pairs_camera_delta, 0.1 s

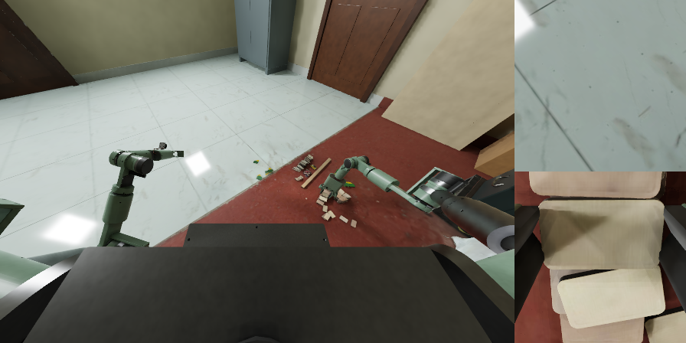R 483 160 1018, 0 61 79, 78 50 -38, 46. L -458 -103 801, -1 -18 98, 100 3 2, 75. Base. Camera 941, 1 -61 -79

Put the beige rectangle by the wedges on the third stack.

R: position x=+0 y=+0 z=+0 rotation rx=+0.0 ry=-0.2 rz=-0.3 grip=+13 | L: position x=+0 y=+0 z=+0 | base forward=+0 left=+0 turn_left=+0.0
